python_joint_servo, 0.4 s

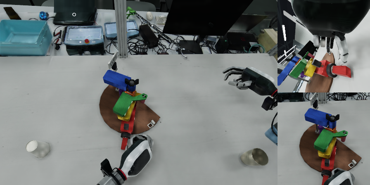R joints 64 -95 100 -180 -90 -25, 616 -550 230, 16 99 5, 95 -14 -29, 76, tips -28 93 199, -27 182 198, -52 159 185, -19 106 114, -62 116 85. L joints 0 -133 -97 25 49 179, 354 -70 61, 32 -7 -95, -42 89 -20, 97, tips -65 -78 185, -61 -190 188, -84 -159 173, -37 -102 119, -79 -117 77. Camera 186 -29 844, 50 -7 -86, -6 -100 5
right.servo_j([1.120, -1.657, 1.746, -3.150, -1.574, -0.440])
right.gripper.move(0.076)
right.move_thumb(-0.028, 0.093, 0.199)
right.move_index(-0.027, 0.182, 0.198)
right.move_middle(-0.052, 0.159, 0.185)
right.move_ring(-0.019, 0.106, 0.114)
right.move_little(-0.062, 0.116, 0.085)
left.servo_j([0.001, -2.329, -1.698, 0.445, 0.852, 3.120])
left.gripper.move(0.097)
left.move_thumb(-0.065, -0.078, 0.185)
left.move_index(-0.061, -0.190, 0.188)
left.move_middle(-0.084, -0.159, 0.173)
left.move_ring(-0.037, -0.102, 0.119)
left.move_little(-0.079, -0.117, 0.077)

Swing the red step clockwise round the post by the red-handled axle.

right.gripper.move(0.082)
right.move_ring(-0.018, 0.106, 0.114)
left.servo_j([-0.024, -2.236, -1.779, 0.427, 0.943, 3.137])
left.gripper.move(0.105)
left.move_thumb(-0.065, -0.079, 0.185)
